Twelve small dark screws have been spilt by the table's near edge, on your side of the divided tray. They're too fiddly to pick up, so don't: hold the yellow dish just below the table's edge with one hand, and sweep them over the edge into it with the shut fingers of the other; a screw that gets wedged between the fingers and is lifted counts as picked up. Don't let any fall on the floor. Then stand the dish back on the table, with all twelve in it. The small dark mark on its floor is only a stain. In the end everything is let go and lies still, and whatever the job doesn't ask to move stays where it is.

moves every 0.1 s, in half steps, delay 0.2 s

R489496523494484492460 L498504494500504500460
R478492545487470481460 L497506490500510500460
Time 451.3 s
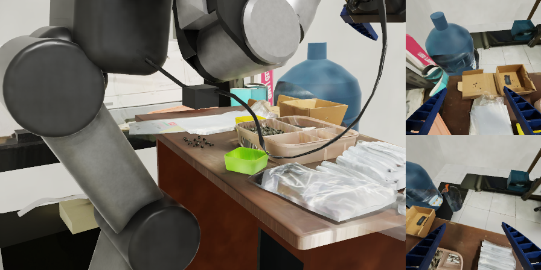C515 R593513456563555555565501424102e512509379 L532518547575557533541500409103e435515497

R467492560483458475460e540478462 L491514482502518502460e444488539
R456492568483452473460e550472459 L487520475504522502460e425480550
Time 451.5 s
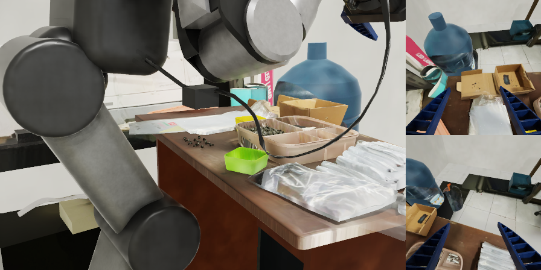C515 R591512459561554558571496429078e513508378 L532518546576557531538500408079e433515498

R446500567480448469460 L482530465504530504469
R438504571478444465462 L480534457504538502486
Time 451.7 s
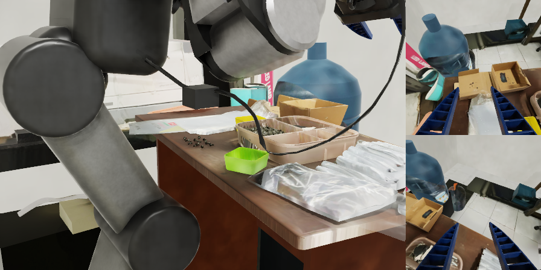C515 R587511466556552564580485442047e517506375 L532519544578556526531500405049e428513501

R426510568478440463477 L476536457504540502500
R419514564480436463495 L474538455504540504500
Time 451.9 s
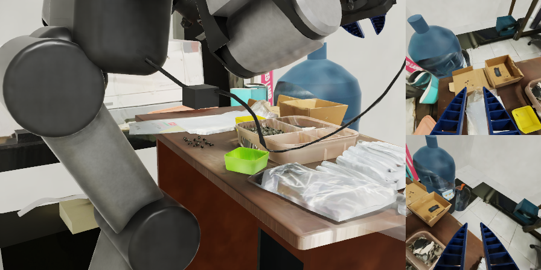C515 R581511473549551571587471461014e521504372 L530521539581556516518502402028e421511505

R409526551480436463500 L476538455504540504500
R408532543480436461500 L476538453504542502500e460466540
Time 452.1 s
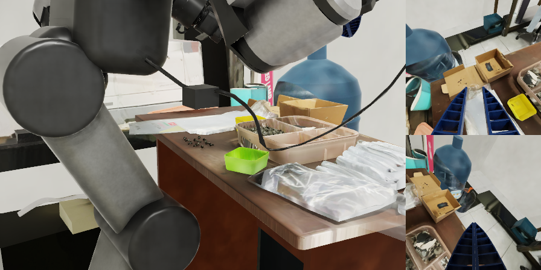C515 R573512480539550577588456484000e525501369 L528524534582557505503504400027e415508508

R402540529482436461500 L476538451504542502500e468466542
R403544519486436461500 L476538451504542504500
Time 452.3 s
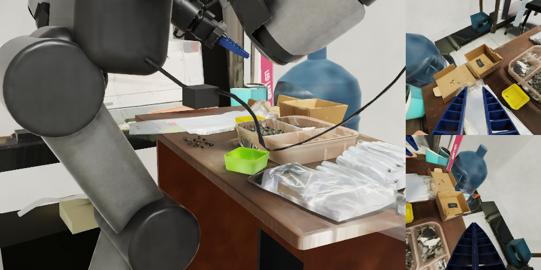C515 R564514485528551581582443508000e530497367 L526528529582557493487506401027e411505512

R404554503486438465500 L478536451504542504500
R408554493488440467500 L480534453504542502500
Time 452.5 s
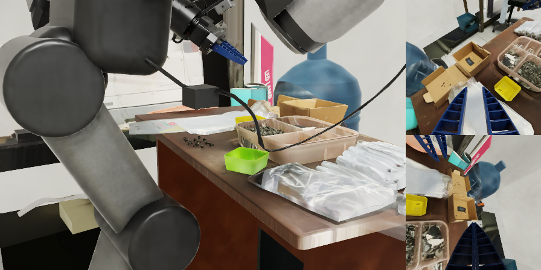C515 R553518488516553584568433530000e534494365 L524531523579558481471507405027e408502516

R415556480490444469500 L482534453504544502500
R421556470492448470500 L484536453504544502500
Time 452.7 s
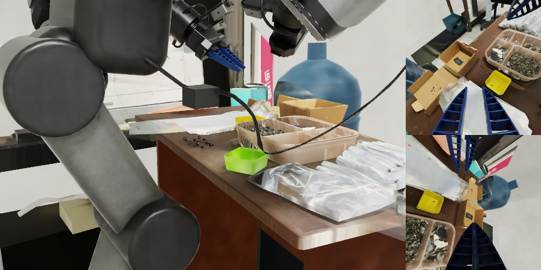C515 R543523489503555583549427547000e537490363 L522535518575559469456509411027e408500519

R430556460491452474500 L492536456504542502500
R436554457493454478500 L496540458504542502500
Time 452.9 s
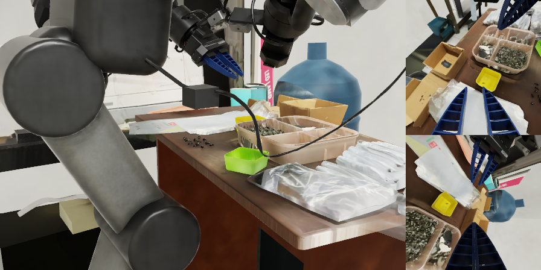C515 R534529486493558581530423557000e541485362 L520539513568560458442510419027e410499523

R448550453495460478500 L502538464504542500500
R457546450497464480500 L504536468504538502500
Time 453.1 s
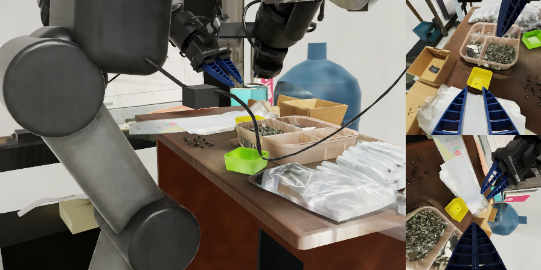C515 R527534482484561578511423563000e543482361 L519543508561561449430511430027e414499525

R463540450497468484500 L507528474504530502500
R472538453497474486500 L509524478502526500500
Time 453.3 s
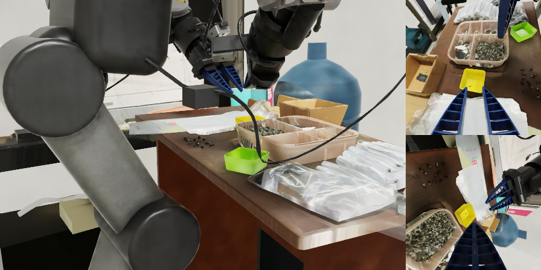C515 R521539478478563575496423564000e545478360 L519547504552562441420512441027e419499528

R478530459499478488500 L509518486500518500500
R484526461499482490500 L506512492500512500500e525490519
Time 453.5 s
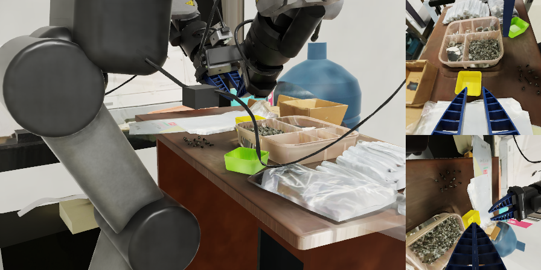C515 R518543473474565571484424563000e546475359 L519550502545563437414512450027e424500529

R493514478498490494500 L502504496502506500500e511488517
R498506492
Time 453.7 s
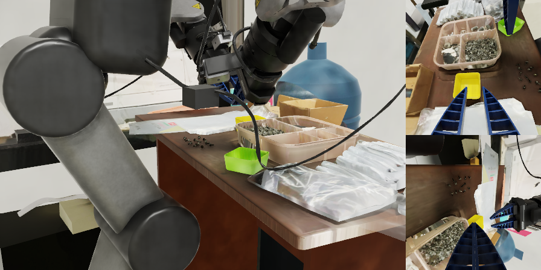C515 R515546469471566569476425562000e547473358 L520551500542563434411512455027e428500530

hold
hold
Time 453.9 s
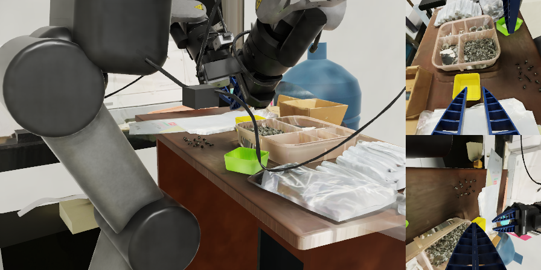C515 R515547467470567568473426562000e548472358 L520552500541563434411512457027e429499532

hold
L502514492
